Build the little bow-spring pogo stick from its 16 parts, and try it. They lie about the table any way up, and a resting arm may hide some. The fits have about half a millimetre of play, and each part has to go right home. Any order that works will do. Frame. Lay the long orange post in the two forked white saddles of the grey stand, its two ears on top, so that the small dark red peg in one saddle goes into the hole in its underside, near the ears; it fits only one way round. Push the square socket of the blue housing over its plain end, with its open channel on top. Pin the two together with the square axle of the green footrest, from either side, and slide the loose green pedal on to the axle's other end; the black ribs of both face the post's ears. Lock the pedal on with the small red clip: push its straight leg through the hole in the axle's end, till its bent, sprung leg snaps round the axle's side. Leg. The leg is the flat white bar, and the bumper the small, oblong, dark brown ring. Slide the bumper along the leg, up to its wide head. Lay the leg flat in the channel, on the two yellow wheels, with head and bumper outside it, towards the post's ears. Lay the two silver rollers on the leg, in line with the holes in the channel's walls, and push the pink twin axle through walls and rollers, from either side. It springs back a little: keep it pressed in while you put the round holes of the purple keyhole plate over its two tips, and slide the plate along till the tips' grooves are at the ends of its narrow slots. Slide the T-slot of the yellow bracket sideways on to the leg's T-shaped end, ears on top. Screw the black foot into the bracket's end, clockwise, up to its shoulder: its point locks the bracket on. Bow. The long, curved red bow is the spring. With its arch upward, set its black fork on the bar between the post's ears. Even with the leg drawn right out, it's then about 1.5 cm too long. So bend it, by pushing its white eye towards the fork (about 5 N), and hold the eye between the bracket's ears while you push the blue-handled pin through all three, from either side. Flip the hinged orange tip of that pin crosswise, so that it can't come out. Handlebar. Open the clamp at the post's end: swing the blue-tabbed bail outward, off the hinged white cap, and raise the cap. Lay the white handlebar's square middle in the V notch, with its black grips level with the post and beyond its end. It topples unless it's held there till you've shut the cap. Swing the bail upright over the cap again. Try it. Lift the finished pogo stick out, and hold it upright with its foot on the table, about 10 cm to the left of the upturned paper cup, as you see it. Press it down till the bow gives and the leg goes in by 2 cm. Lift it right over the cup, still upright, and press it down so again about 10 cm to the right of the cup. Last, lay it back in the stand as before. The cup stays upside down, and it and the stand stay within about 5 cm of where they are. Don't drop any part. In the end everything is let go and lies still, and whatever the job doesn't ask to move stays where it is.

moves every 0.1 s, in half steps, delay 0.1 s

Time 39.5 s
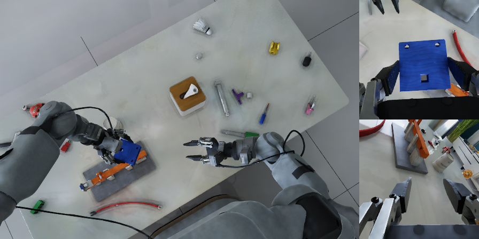C576 R503809298407537507481439577051e617744226 L455786295548586485464503407070e391684230

R480480491519498506500e514488502 L487490505
R470468494531496509500e516488503
R461464479534492508500
R459462480533494510500
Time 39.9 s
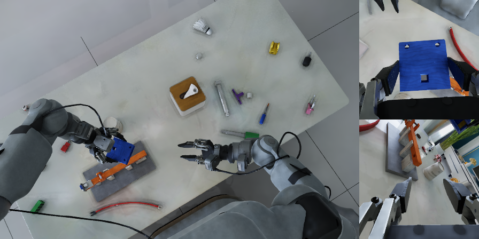C576 R497804297406531511482424563051e617743225 L453785295548586485464504407070e391682230

R458458486532496512500e500498496 Le503484508
R460460491535496511500e512494512 Le502480510
R458464482535492509500
R455462483533494510500
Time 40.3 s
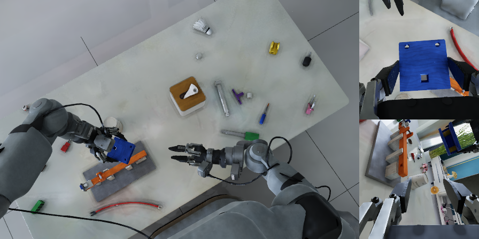C576 R489796294403521514486410540051e617744224 L454784295549586485464504407070e391681230

R453460488535494511500e507502525
R452460490535494511500e518498545
R448462484535492509500
R448464484531494509500 Le503486508
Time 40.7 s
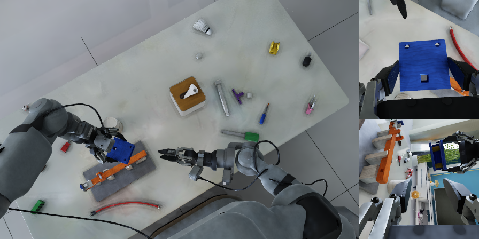C576 R480788292401511513491401515051e617745229 L454785295548586485464504407070e391680231

R465474491518496508500e509502541 Le503484508
R470486498509498504500e510500548
R468498497506498501500
R466496498506498502500
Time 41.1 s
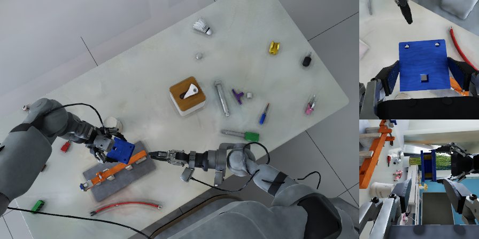C576 R473785291401506512495400505051e616746235 L454785295548586485464504407070e391678232

R473496502e492508523
R480496502504500502500e500502526
R484498497
R486500498504500500500
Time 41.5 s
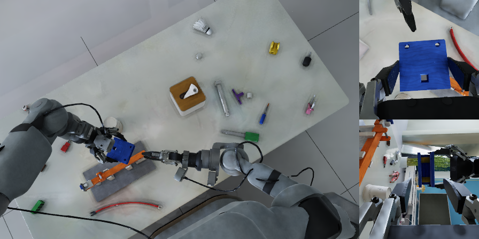C576 R468784291401504512496400503051e614748238 L454785295548586485464504407070e392678232

R484498502 Le502488505
R482498501504500502500 Le504486506
R487498501e498504514
R494500499e503500514
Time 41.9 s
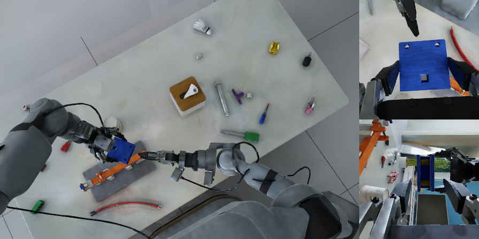C576 R466784291401503512497400500051e613749239 L454785295548586485464504407070e392677232

hold
hold
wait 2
R481500505
R464502508
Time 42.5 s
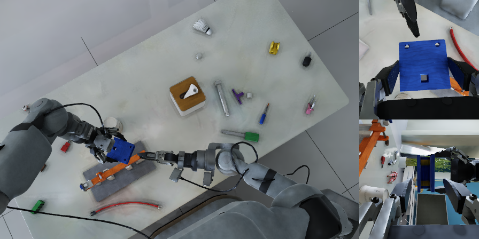C576 R464784291401504512496400500051e612750240 L454785295548586485464504407070e392677232

R460500507501502498500
R470502504
R475500502
R479502504
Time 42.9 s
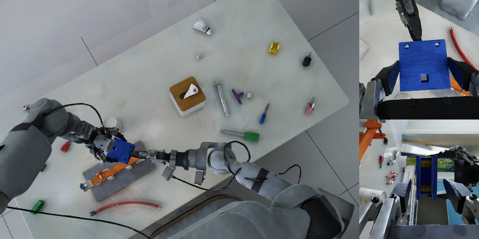C576 R458784292401504513496400500051e608753241 L454785295548586485464504407070e392677232

R484504502
R484502502
R484502502
R484502502
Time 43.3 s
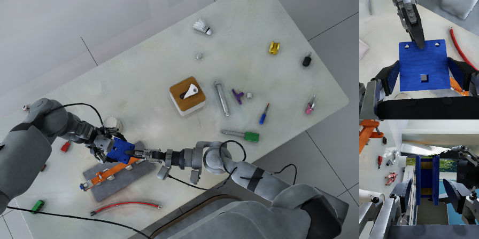C576 R455784293401504513496400500051e605754242 L454785295548586485464504407070e392677232

R487502501
R493502501500500500460
R498502499500500500460
R498502499500500500461
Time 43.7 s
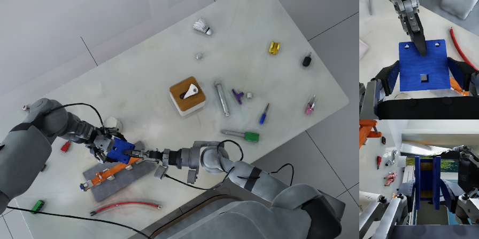C576 R453784293401504513496400500032e603755242 L454785295548586485464504407070e392677232

R498500499500500500468
R498500499500500500468
R498500499500500500468
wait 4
L500500500500500500514
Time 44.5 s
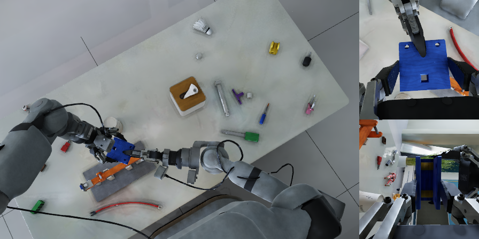C576 R453785293401504513496400500033e603755242 L453785295548586485464504407070e392677232

L500500500500500500512
L502500501500500500510
hold
hold
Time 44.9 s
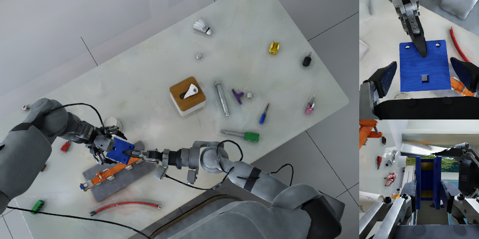C576 R453785293401504513495400500033e603755242 L454785295548586485464504407081e392676232

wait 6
L477462508
L454424515
L460440522
L484480513
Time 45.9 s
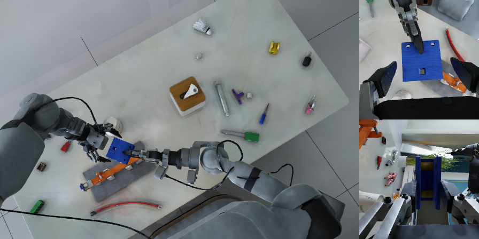C576 R453785293401504513496400500033e603755242 L448775298548586485464504407081e391673231

hold
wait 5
Re514492523
Re524486552
Re527482564
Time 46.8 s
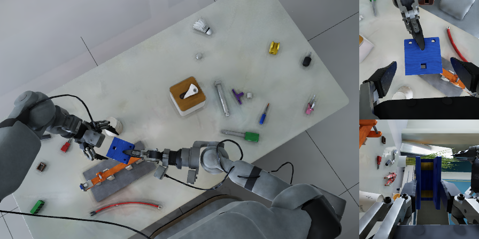C576 R453784294401504514496400500033e605753247 L448775297548586485464504407081e391672231

R498500495e522480564
R498500495e519478567
R498500495e515478567
R499502493e510476568
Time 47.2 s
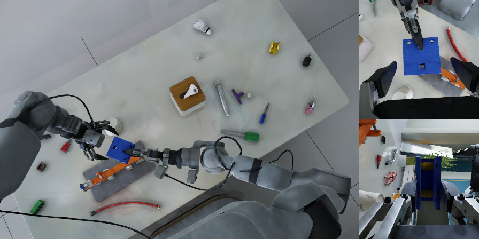C576 R453784294401504514496400500033e609749260 L448775297548586485464504407081e391672230

R498502495e507474569
R498502495e504474567
R498502495e499472567
R500502496e495472567
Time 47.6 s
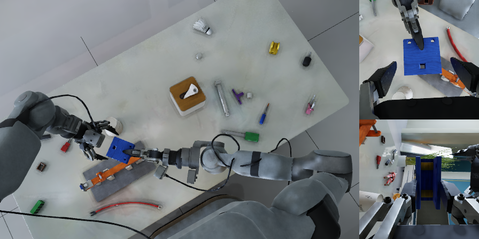C576 R453784294401504514496400500033e610744274 L448775297548586485464504407081e391672230

R500502496e491470566
R498502495e487470564
R498502495e483470565
R500502496e479468563
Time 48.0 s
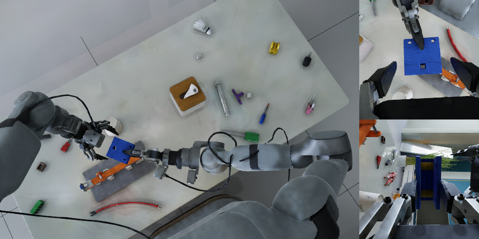C576 R453784293401504513496400500033e609738287 L448775297548586485464504407081e391672230

Re478470556
R500502496
hold
hold
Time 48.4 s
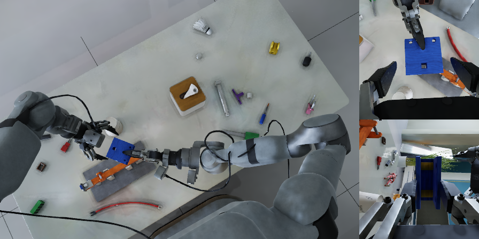C576 R453784293401504513496400500033e606734295 L448775297548586485464504407081e391672230

hold
hold
R507502505493502491490 L476482496501498503500
R512502507485502478490 L451466492500494504500
R510494507486500481490 L449462498503494503500
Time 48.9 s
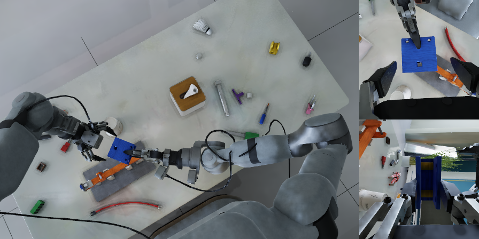C576 R455787294402514514486401506033e608731295 L443772296547587486465503406081e390671227

R507486505487502486490 L450484485503492503500
R509492510486504483490 L445504470502488505500e486478452
R510488511486502483490 L440512461501486507500e485478448
R510488513486504483490 L441512459501490507500
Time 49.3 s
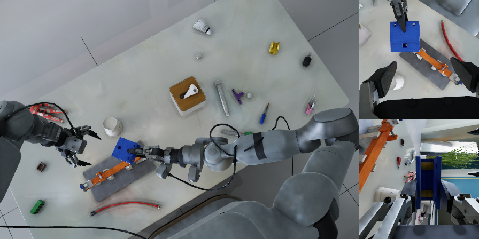C576 R458787295405529512473405517033e611726298 L432772291545589490472504404081e387668218

R510490513486504483490 L445514461503488508500
R509490510486504483490 L447516462503488508500
R509492515486506483490 L448516460502488505500
R510492513485506485490 L447518462502488505500
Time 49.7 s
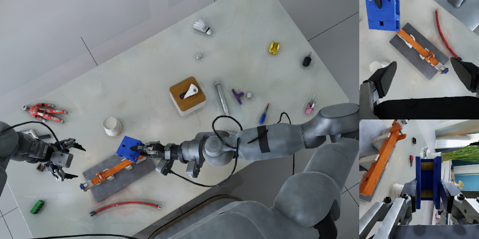C576 R461788296411544511461413530033e613722299 L420775282541591495480504402081e385667206

R512492514487506484490 L445520461501488507500
R513494516487508484490 L447518462503488508500
R509492515485508485490 L447518462504486506500
R511496516486508483490 L449520461502486505500
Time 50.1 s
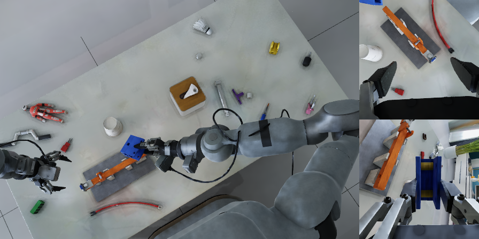C576 R464789297419557509451424542033e613720301 L409780274536593500489505401081e384668195

R510496517487508484490 L448522460501488507500
R511496516485508485490 L447520462503488508500
R509496515485510485490 L447520462504486506500
R509498515487510486490 L449522461502486505500
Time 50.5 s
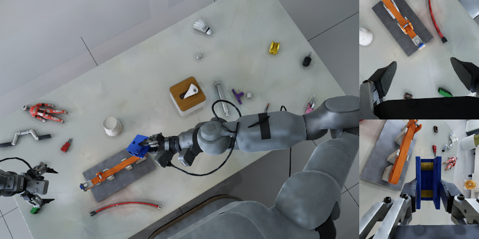C576 R468790300428569507445437554033e611719303 L398785265531595505497506400081e384670185

R508498512485508485490 L447522462501488507500
R509500515486510483490 L445522461501488507500
R507500518487512484490 L446524459501486507500e507520453
R509504515487512484490 L445526457501486507500e509520454
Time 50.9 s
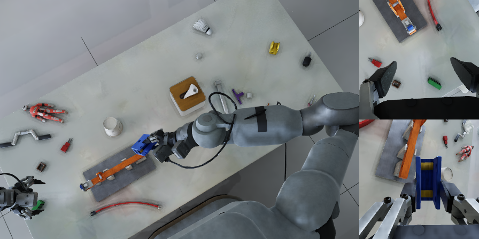C576 R471792301438579503441451565033e608719306 L386790257526596508505506400081e385672176

R510504517487510484490 L447524462504486506500
R508506517487510486490 L446522464504488506500
R507508518487512484490 L446524459501486507500
R509510515486512481490 L445526457501486507500
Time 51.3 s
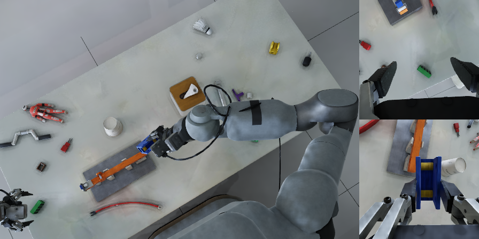C576 R475795302449586499441467574033e604719308 L376795248520597512514509401081e387675169

R510514517485514478490 L467516475500492504500
R514522519482518475490 L488504493
R514536519484518471490 L498498506
R508528512493510482490 L498498506
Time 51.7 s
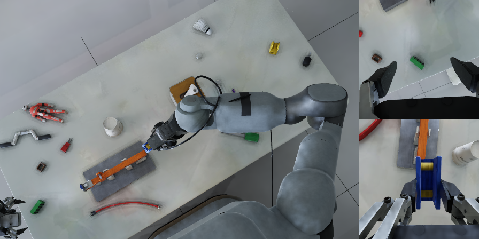C576 R475798302461592490445486583033e595714315 L372797245518598512517509402081e388675167

R527540529495512472490e408358582 L498498506
R519548528497508477490 L498498504
R499540517501502487490 L498498504
R496534498497502492490 L498498504
